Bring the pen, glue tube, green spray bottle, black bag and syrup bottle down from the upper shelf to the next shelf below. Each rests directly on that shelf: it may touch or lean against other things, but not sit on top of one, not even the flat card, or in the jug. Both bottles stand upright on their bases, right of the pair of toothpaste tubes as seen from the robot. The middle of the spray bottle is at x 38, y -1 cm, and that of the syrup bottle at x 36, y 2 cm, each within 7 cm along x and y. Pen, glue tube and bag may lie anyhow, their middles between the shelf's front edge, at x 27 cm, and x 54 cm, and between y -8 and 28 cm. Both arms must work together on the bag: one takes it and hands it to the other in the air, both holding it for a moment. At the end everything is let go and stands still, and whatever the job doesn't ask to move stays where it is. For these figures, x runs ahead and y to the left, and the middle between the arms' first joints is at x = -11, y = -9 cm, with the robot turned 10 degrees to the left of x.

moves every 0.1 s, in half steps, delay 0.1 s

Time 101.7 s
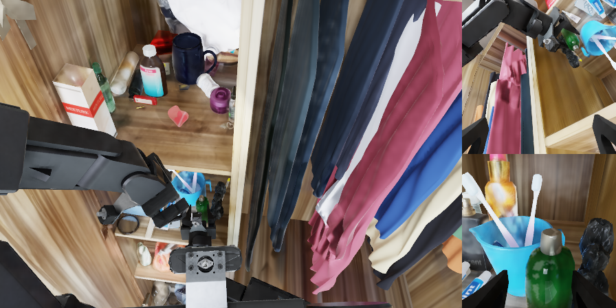C549 R485719387495501600600500505050e553712312 L479643344527592527445492583087e437540289

R513486436500492500500
R513476434500492500500
R513474425499490502500
R506462414499488502500
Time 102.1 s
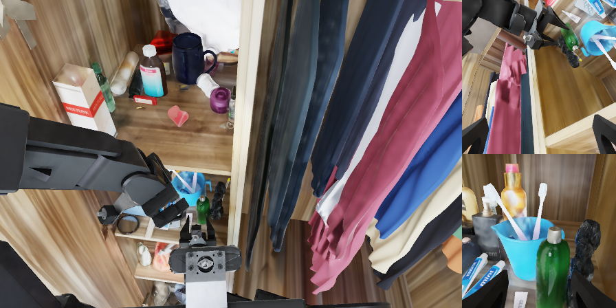C549 R486714375490500599599500510050e557713310 L479643344527592527445492583087e437540289

R508450406500488500500
R502430419499488502500
R503416439499490502500e516506483
R505410465503494503500e508512469
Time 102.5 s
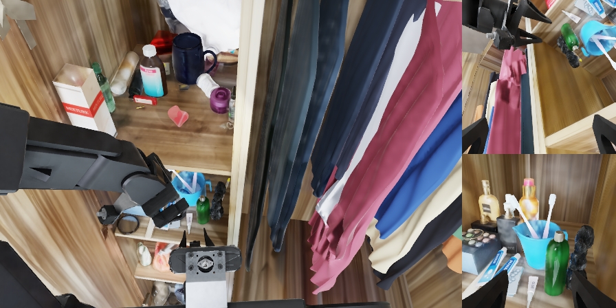C549 R483700359481500598598497519050e560713308 L479643344527592527445492583087e437540289

R520430482495504507500
R512464487
R509482495500502506500
R506498496
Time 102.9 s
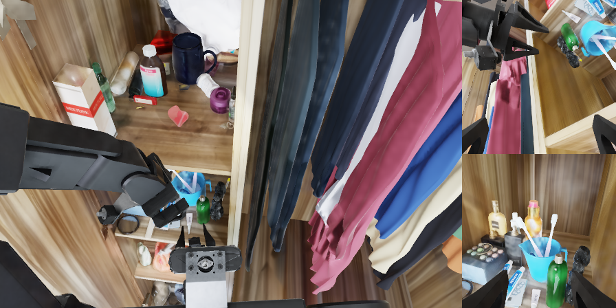C549 R485692357482501598598499518050e560714305 L479643344527592527445492583087e437540289

R506500496
R506500496
R508500497
R505500498
R504500500
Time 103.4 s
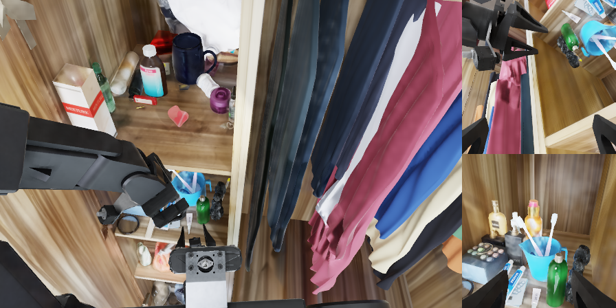C549 R486692357482501598598499518050e560714305 L479643344527592527445492583087e437540289

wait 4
L500498511503498499500e501500503
L499490540505488498500e506502513
L497478583509474495500e512504524
L493466624513462490500e519508540
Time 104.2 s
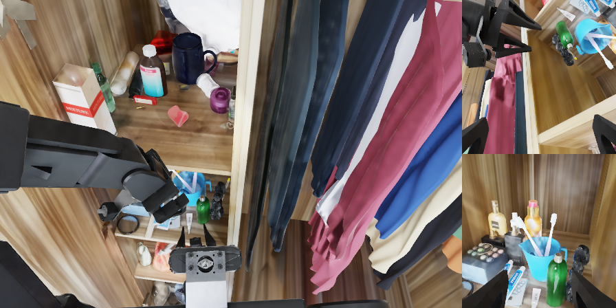C549 R486692357482501598598500518050e560714305 L478640354526590535435490575087e438541293

L484458653517454490500e529510552
L474450671520448489500e531514556
L467442679522446489500e534518561
L459438677522444487500e535522564
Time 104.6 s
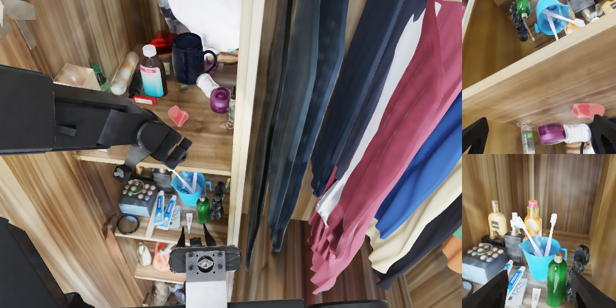C549 R486692357482501598598500518050e560714305 L471631386516583553411489544087e443544303

L454436667522444487500e536524562
L450436652520448487500e534526559
L456440631520454487500e534526555
L458446610520458489500e531526547
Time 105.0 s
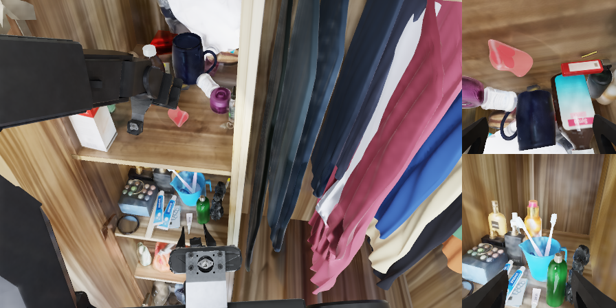C549 R486692357482501598598500518050e560714305 L461620413501574567400495507087e449548313

L469456587515468489500e525522540
L478466565512478492500e520518532
L488478540507486494500e514512519
L498492516503494497500e509506510
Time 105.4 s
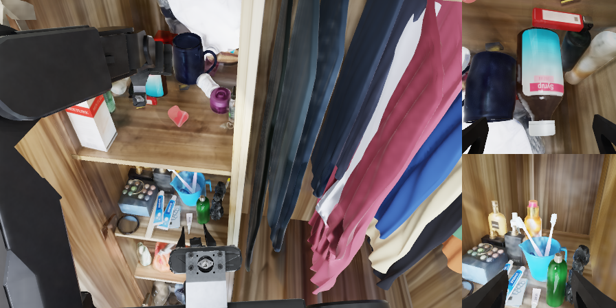C549 R486692357482501598598500518050e560714305 L457614424495570571400500493087e452551318

L504500506
L504504501
L504504501
L504504501
L504504501
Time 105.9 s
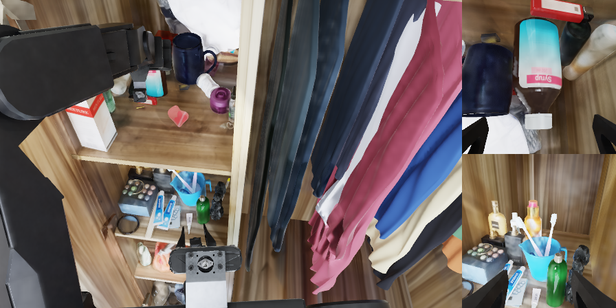C549 R486692357482501598598500518050e560714305 L457614424495569572400500493087e453552318

L504504501
hold
hold
hold
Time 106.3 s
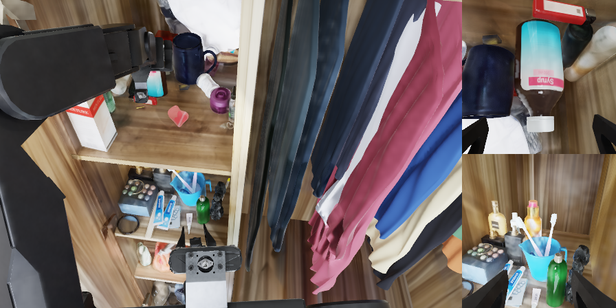C549 R486692357482501598598500518050e560714305 L457615425495570572400500493087e453555322

hold
L499516519e499514519
L497552557e497544561
L495590587500504500500e492574594
L498588575e492570583
L501538535e496534537
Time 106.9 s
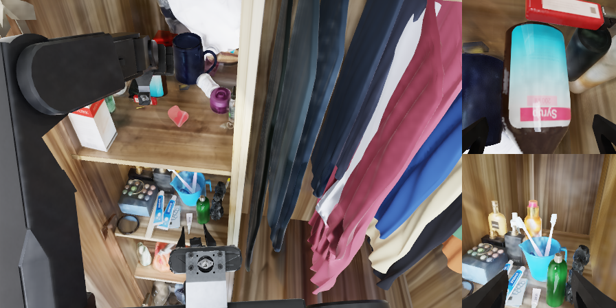C549 R486692357482501598598500518050e560714305 L455632437495572570400500493087e452560330

L504482512
L506464507506502500500
L506476502
L506486500
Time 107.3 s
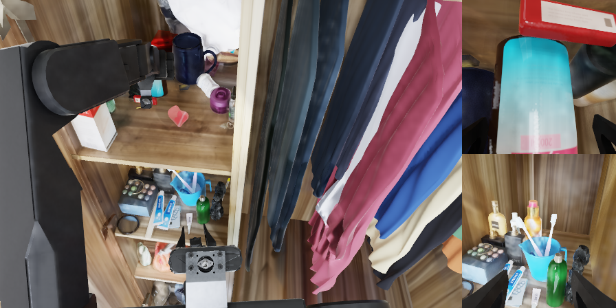C549 R486692357482501598598500518050e560714305 L455631438495571571400500492087e452564334

L506488500
L504488500
L503492499
L503496499
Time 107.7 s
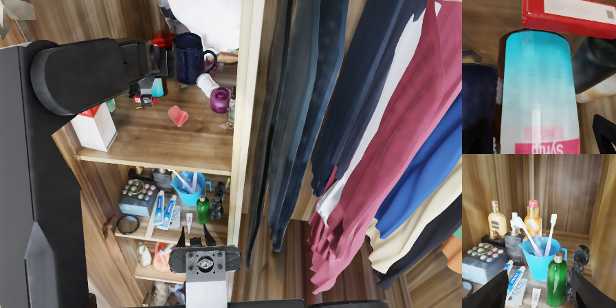C549 R486692357482501598598500518050e560714305 L456629438495570571400500493087e452564334

hold
hold
hold
L500500500500500500460
L500502500500500500460
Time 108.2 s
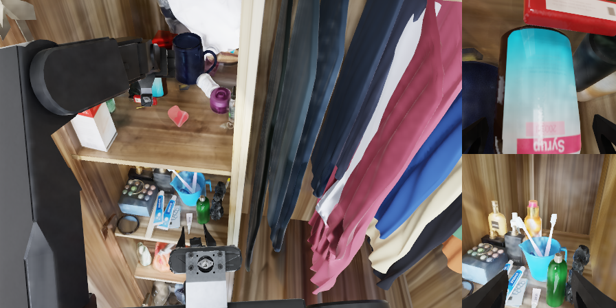C549 R486692357482501598598500518050e560714305 L456629438495570571400500493072e452564334

L500500500500500500460
L500502500500500500460
L500500500500500500460
L498500499500500500460
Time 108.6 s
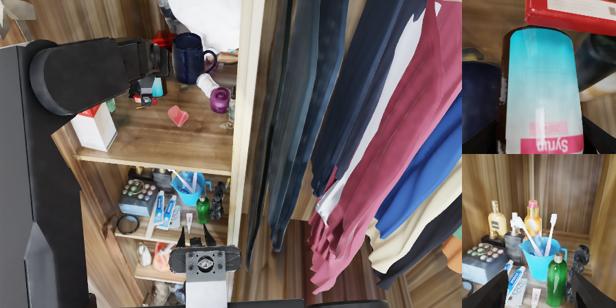C549 R486692357482501598598500518050e560714305 L456629438495570571400500494061e452563333

L499454502
L499406504
L499410513507498499490
L498434516513498501490e487490488
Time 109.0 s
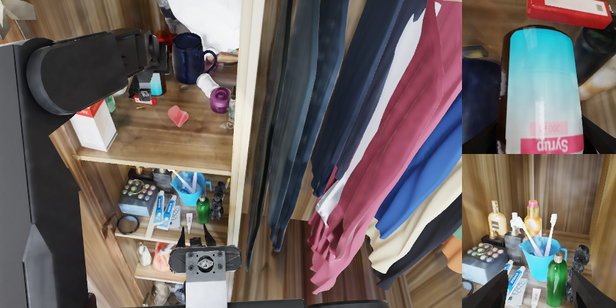C549 R486692357482501598598500518050e560714305 L456620438495572570400500494061e452562332

L497480507e483498500
L506500502500500494490
L492504503
L493502501
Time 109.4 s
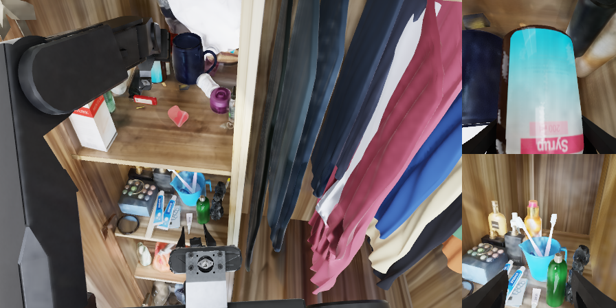C549 R486692357482501598598500518050e560714305 L457618439495571571400499494061e452561331

L492496503
L495494502
L497494501
L499496502
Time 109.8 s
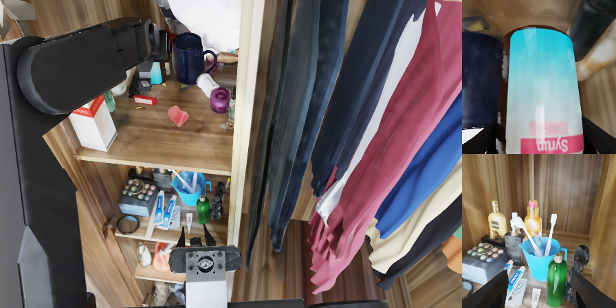C549 R486692357482501598598500518050e560714305 L457618439495571571400499494061e451561331

L499494502
L499496502
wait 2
L504498495501504503490e498496495
L510492485502512505490e495486485
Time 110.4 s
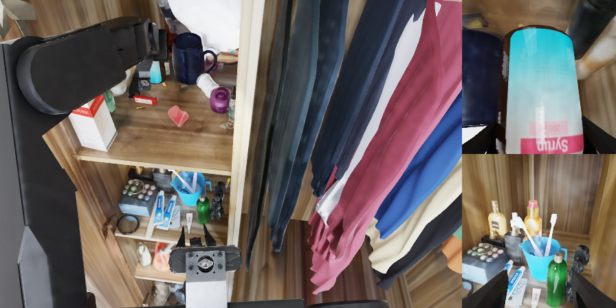C549 R486692357482501598598500518050e560714305 L456618439495570571400499494061e451560330

L521488463502522512490e491472468
L531482439501532518490e488458450
L540488417500542522490e485452436
L547500394497548525490e483448424
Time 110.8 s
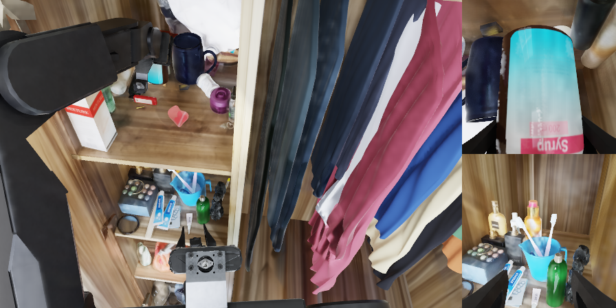C549 R486692357482501598598500518050e560714305 L464613428506567574403485521061e448553320

L553514368494552526490e480448415
L553526347490558524490e479452407
L555540326487560523490e479456403
L545550313485558522490e481462402
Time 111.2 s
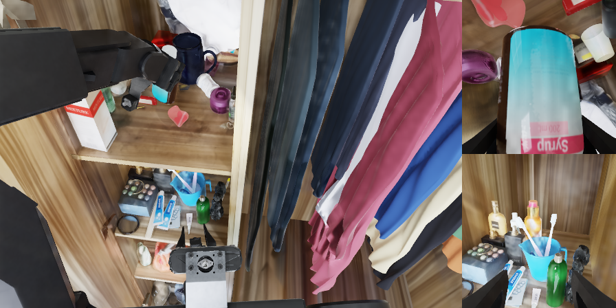C549 R486692357482501598598500518050e560714305 L474614403522570567421473555061e445545305

L535562305481556520490e480470406
L520564310481552520490e482476411
L511560323480546518490e483484420
L503554348481536514490e486488432
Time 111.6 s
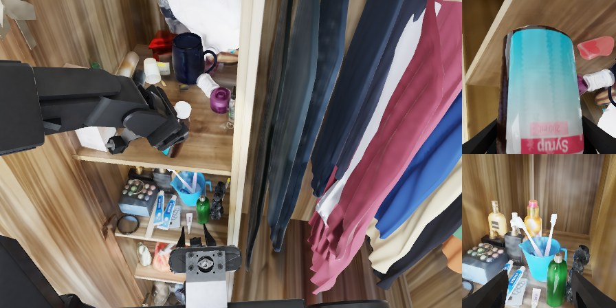C549 R486692357482501598598500518050e560714305 L481624367535581547453472584061e441540288

L496544382487526512490e490494451
L494530424490516509490e493496469
L495516464494506504490e496498488
L496508490
